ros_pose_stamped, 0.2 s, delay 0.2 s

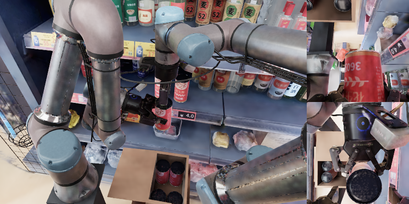R 230 -4 -128, -1 0 -100, 100 -8 -1, 87. L 232 -10 -206, -4 -94 -34, 100 -5 0, 66. Camera -328 -6 373, 74 6 -67, 8 -100 0
right_pose: {position: {x: 0.2303, y: -0.0043, z: -0.1279}, orientation: {x: -0.737, y: -0.676, z: 0.004, w: 0.000}}
right_gripper: {position: 0.0873}
left_pose: {position: {x: 0.2317, y: -0.0101, z: -0.2061}, orientation: {x: 0.592, y: 0.565, z: -0.416, w: 0.397}}
left_gripper: {position: 0.0664}

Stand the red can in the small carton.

right_pose: {position: {x: 0.2300, y: -0.0042, z: -0.1277}, orientation: {x: -0.736, y: -0.676, z: 0.003, w: 0.000}}
right_gripper: {position: 0.0872}
left_pose: {position: {x: 0.2313, y: -0.0106, z: -0.2012}, orientation: {x: 0.592, y: 0.566, z: -0.416, w: 0.396}}
left_gripper: {position: 0.0260}
